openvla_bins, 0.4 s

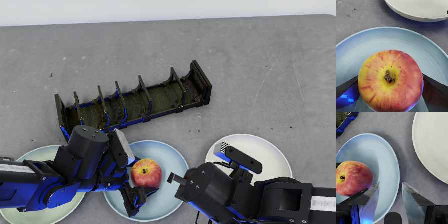R 55 149 571, -29 1 96, 85 48 24, 29. L -47 143 633, 68 16 71, 44 69 -58, 69. Camera 621, 0 -63 -78

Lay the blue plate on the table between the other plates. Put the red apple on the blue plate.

128 128 128 128 128 128 84 128 128 128 128 128 128 81
